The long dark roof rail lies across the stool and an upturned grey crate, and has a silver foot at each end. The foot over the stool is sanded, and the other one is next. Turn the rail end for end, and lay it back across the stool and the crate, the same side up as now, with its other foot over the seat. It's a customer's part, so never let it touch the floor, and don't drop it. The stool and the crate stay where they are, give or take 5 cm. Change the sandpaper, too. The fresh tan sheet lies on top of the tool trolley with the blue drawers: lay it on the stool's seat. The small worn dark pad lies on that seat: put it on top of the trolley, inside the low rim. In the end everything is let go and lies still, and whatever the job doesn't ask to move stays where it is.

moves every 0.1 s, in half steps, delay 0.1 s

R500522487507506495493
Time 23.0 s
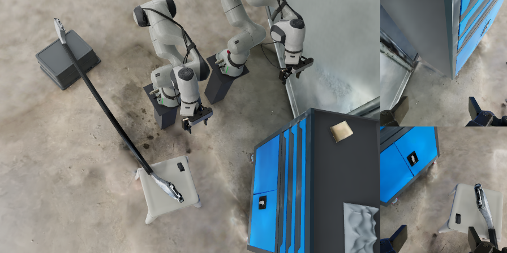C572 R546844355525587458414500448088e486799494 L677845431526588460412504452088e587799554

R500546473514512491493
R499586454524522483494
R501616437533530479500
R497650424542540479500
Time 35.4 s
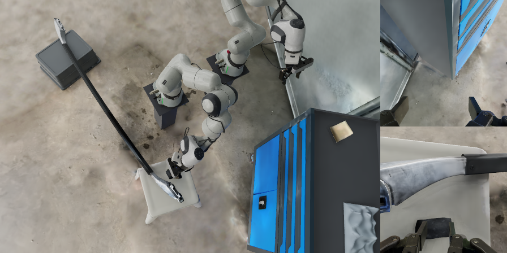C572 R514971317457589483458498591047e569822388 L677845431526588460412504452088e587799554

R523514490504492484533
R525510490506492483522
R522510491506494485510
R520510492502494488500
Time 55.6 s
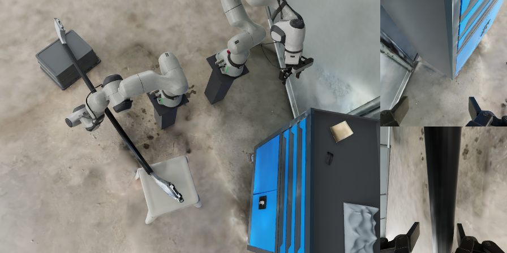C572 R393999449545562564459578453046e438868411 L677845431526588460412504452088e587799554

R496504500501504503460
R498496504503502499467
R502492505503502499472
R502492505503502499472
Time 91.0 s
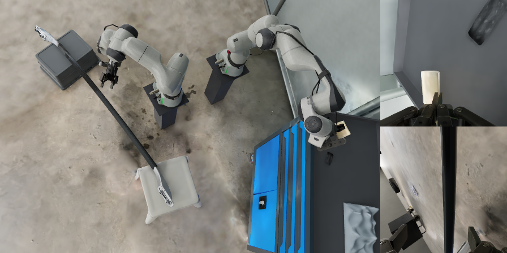C572 R395988470470551419558577527088e441846477 L711818351572568511433573485001e634784460

L321416446510542472500
L319442449511542470499
L322458453511540470499
L323476454508540471499
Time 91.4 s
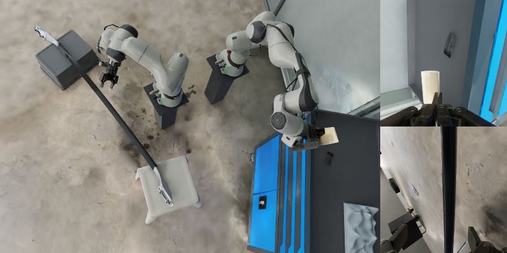C572 R395988470470551419558577527088e441846477 L682811342582558497442582503001e625781463

L322490453506540471499
L326508453504538475499
L330522450502538479499
L335540449500538482499
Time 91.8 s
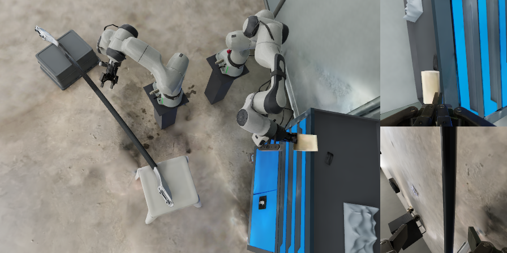C572 R395988470470551419558577527088e441846477 L654816335586548483455587518001e619780464

L341554447499540484499
L348572446497538487499
L353586444497538492499
L358600444497536496499
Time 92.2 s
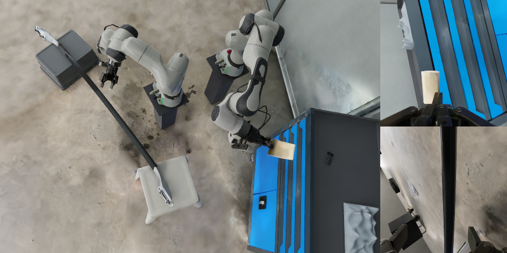C572 R395988470470551419558577527088e441846477 L630830331584543467465589528001e614780464

L362608445498534499499
L366614446499534502499
L366618449498534504499
L367620452499534506499
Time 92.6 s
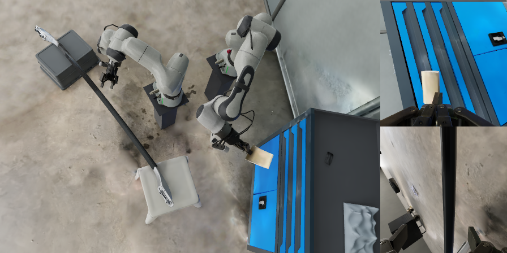C572 R395988470470551419558577527088e441846477 L611851327576545453470589536001e611783460

L366622454498534508499
L365622457500534509499
L363624461499534511499
L361622464500536513499
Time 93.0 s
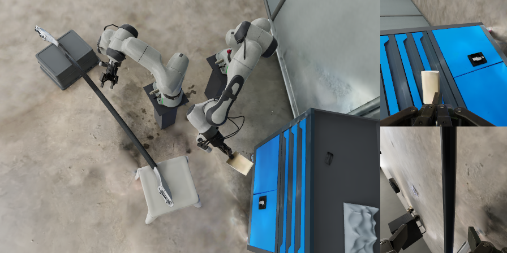C572 R395988470470551419558577527088e441846477 L593874325565549442473586543001e609788453

L357622467500536513499
L354620469502538514499
L351618470502538514499
L349620474501538516499
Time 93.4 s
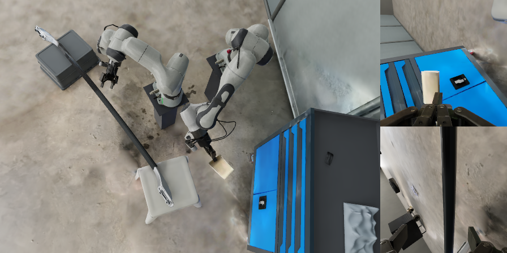C572 R395987470470551419558577527088e441846477 L573896326549556433477582552001e606794447

L349620474501538516499
L349622474502538517499
L349624469502538517499
L356630466501536516499
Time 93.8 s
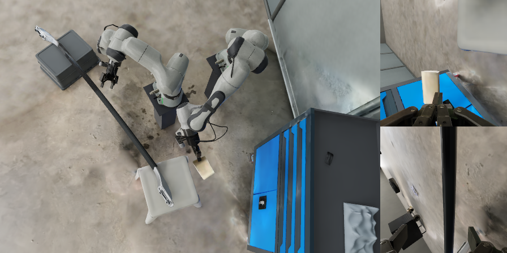C572 R395987470470551419558577527088e441846477 L554918330530563428482577561001e602803440

L362638462499534515499
L378646462498530512499
L388650460498526512499
L410636456497520510499
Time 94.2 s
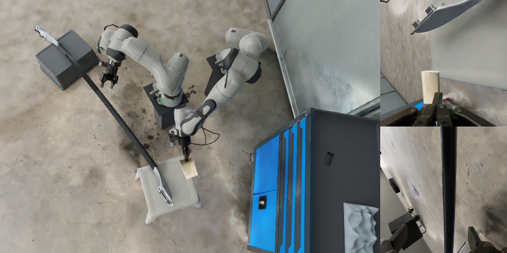C572 R395987470470551419558577527088e441846477 L538941332513568428487574566001e598817432

L426620451494514508499
L444592447492510507499
L454570445490506506499
L462550447491504504499
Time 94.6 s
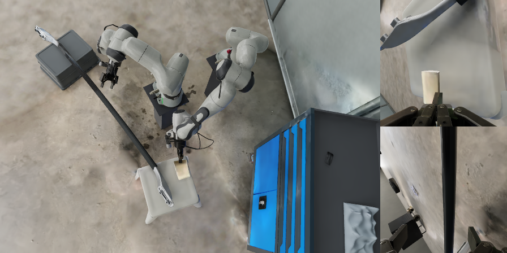C572 R395987470470551419558577527088e441846477 L532961333507570429489572569001e594831428

L466538449489504503499
L469518450489504503499
L473502452489502503499
L475492453489502503499
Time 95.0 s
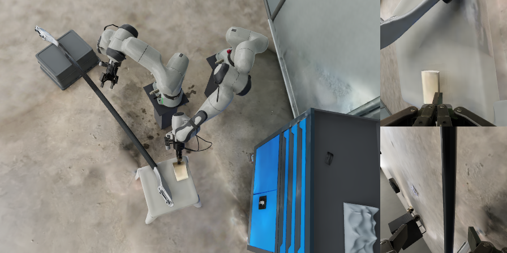C572 R395987470470551419558577527088e441846477 L531967332507570429489571569001e593838426

L476484456487502503499
L476484456488502501499
L476486459490502502499
L480488460490502502499
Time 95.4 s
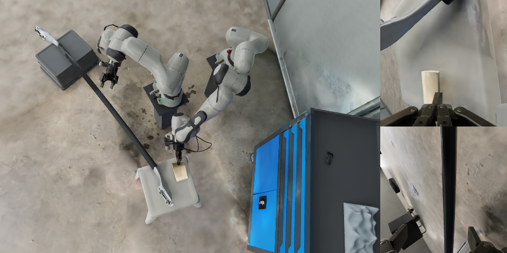C572 R395987470470551419558577527088e441846477 L530967331506569428489572568001e592839426

L484488465492500503499
L492488471495500502499
L498488479
L500490487
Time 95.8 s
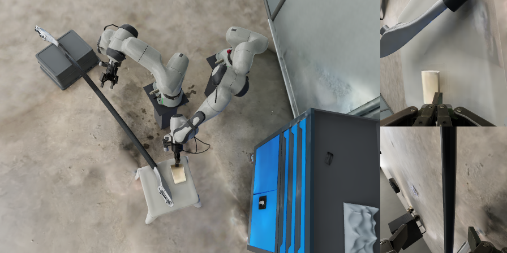C572 R395987470470551419558577527088e441846477 L528966327505567426489574566001e591842426

L502492496
L501496503
L502500505
L502500505
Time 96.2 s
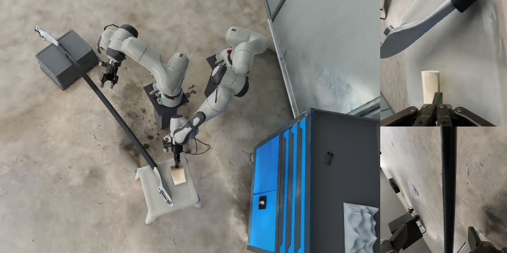C572 R395987470470551419558577527088e441846477 L528966326505566425489575566001e591842426

L502500505
L504500505
L504500505
L504500505
L504500505
L503498504
L503498504
L504496502
L504496502
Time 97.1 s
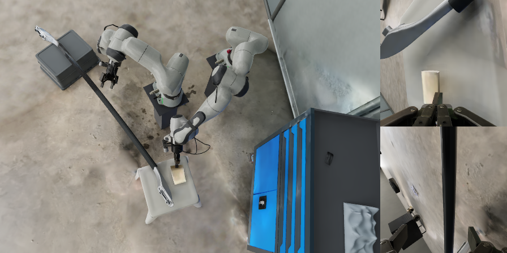C572 R395987470470551419558577527088e441846477 L528966326505567426490575566001e590842426

L502496501
L502496501
L500496500
L499496502
L499504502492498498499
L500512504484498496500
L500520504484498496499
L495526506487498500499
L493524501490498502499
L496518495492496503499
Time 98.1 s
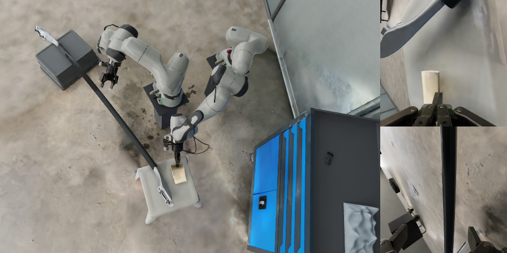C572 R395987470470551419558577527088e441846477 L528968328506563423492577563001e590842427

L497514492494496503515
L497510489494496503515
L497510489494496503515
L497510489494496503500
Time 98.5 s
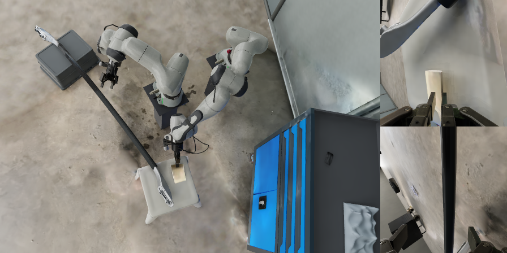C572 R395987470470551419558577527088e441846477 L529968328506563423492578563016e589843427

L494510490495496502500
L493510492
L490508493
L494504495
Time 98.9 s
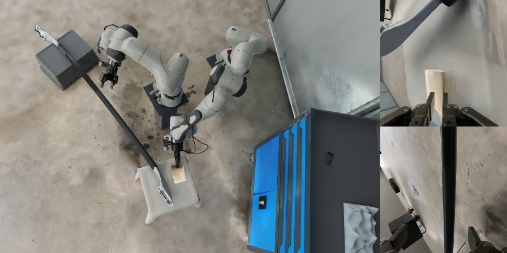C572 R395987470470551419558577527088e441846477 L528969328507561421491579561016e588844427

L498500495
L502498496
L504498497
L502496510
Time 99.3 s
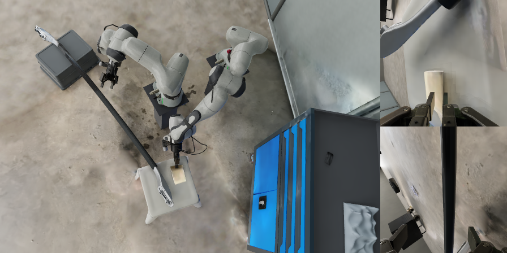C572 R395987470470551419558577527088e441846477 L528970327507561421490579560016e587845427

L501494521
L500490536
L499484549
L500476565
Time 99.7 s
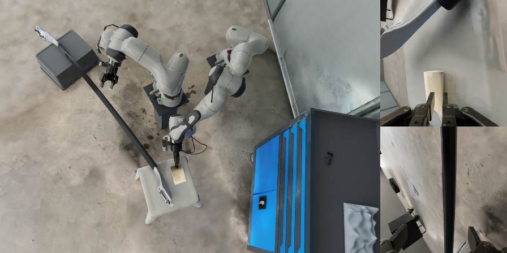C572 R395987470470551419558577527088e441846477 L527970328507561421490579560016e587845428

L500464574
L502436575
L504414570
L509390561
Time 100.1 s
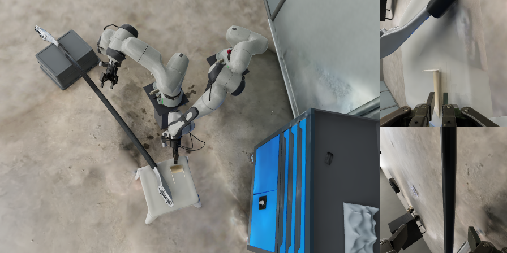C572 R395987470470551419558577527088e441846477 L525968336506561421490579560016e586839429

L515376557
L521380551
L526390550
L531424545504496497500
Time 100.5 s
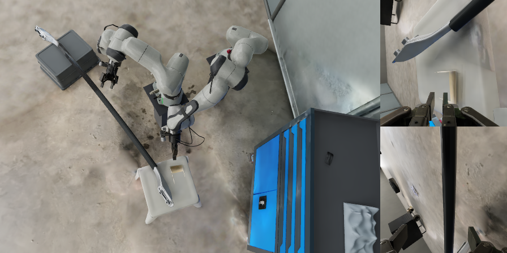C572 R395987470470551419558577527088e441846477 L523952339504559420490580559016e586827432

L532456539506496497500
L531480536506496497500
L529494531506496497500
L526496529506496497500
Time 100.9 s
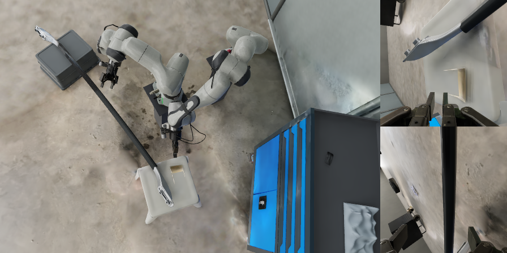C572 R395987470470551419558577527088e441846477 L524947340504559419491581559016e588821434

L523492525505496498500
L519490524505496498500
L514488516
L510490512
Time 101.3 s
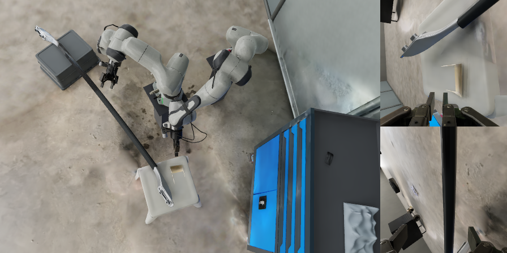C572 R395987470470551419558577527088e441846477 L526947343506561421489579560016e589819434

L503496506
hold
L498506499
L497506496
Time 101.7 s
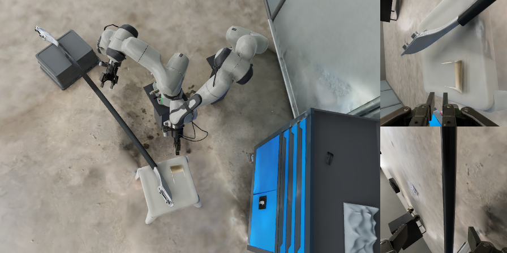C572 R395987470470551419558577527088e441846477 L527946344507561421490579560016e589817435

L497506496
L496506495
L496506495
L496506495
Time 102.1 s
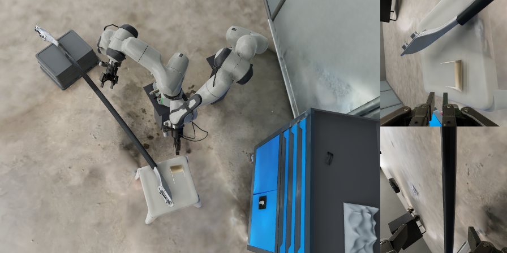C572 R395987470470551419558577527088e441846477 L527946344507561421490579560016e589817435

L496506495
L496504495
L496504495
L496504495
L496506495
L497506496
L496504498
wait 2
